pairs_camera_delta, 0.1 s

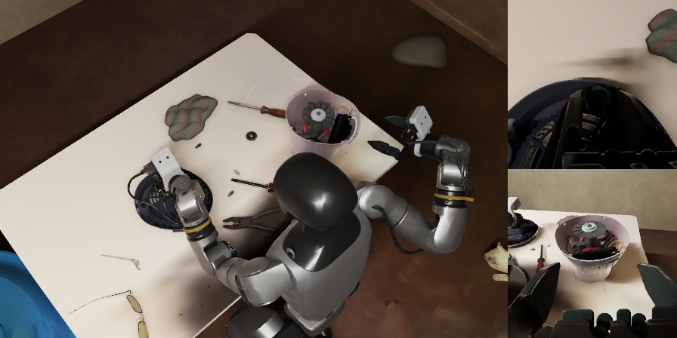R 293 -87 1261, -80 -30 52, 56 -68 47, 82. L -228 13 1368, -50 -24 84, 79 -52 32, 33. Camera 1210, 0 -52 -85

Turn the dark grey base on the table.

R: position x=+0 y=+0 z=+0 rotation rx=+0.0 ry=+0.1 rz=+0.0 | L: position x=+3 y=-2 z=+0 rotation rx=+0.1 ry=+0.0 rz=+0.9 grip=+1
